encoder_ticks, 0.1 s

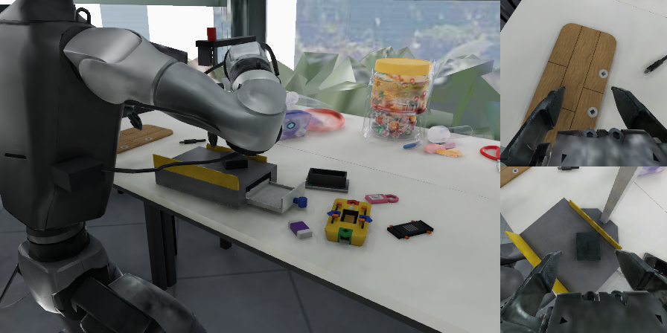R joints -42 -66 19 -32 70 70 11, 267 -103 99, 37 52 -77, 81 -59 -1, 78. L joints -8 66 0 -16 -106 40 56, 284 288 51, 57 21 -79, 37 -93 2, 69. Camera -289 -607 359, 71 59 -38, 64 -77 0
1575,1301,2262,1685,2849,2842,2177,78,1956,2794,2052,1866,847,2503,2681,69

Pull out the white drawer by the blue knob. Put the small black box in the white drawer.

1575,1300,2263,1685,2850,2841,2177,78,1968,2778,2102,1902,873,2540,2666,70
